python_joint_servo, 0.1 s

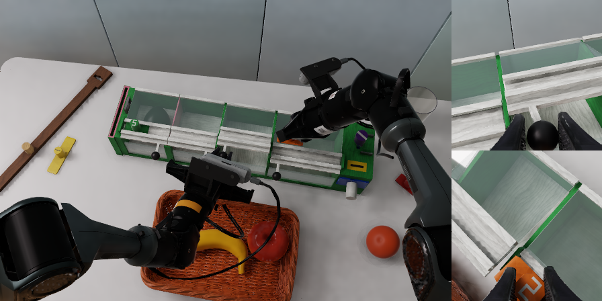R joints 16 116 -92 25 58 -31, 426 -112 165, 13 46 -88, 60 -74 -30, 17. L joints -55 120 -46 -53 -54 22, 367 14 135, 89 -22 -40, -25 -97 -1, 18. Camera 20 -35 939, 41 5 -91, 12 -99 0
right.servo_j([0.275, 2.028, -1.612, 0.436, 1.019, -0.546])
right.gripper.move(0.017)
left.servo_j([-0.964, 2.087, -0.810, -0.924, -0.941, 0.384])
left.gripper.move(0.018)

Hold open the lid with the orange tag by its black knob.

right.servo_j([0.275, 2.041, -1.619, 0.433, 1.011, -0.547])
right.gripper.move(0.009)
left.servo_j([-0.959, 2.057, -0.820, -0.931, -0.940, 0.421])
left.gripper.move(0.011)
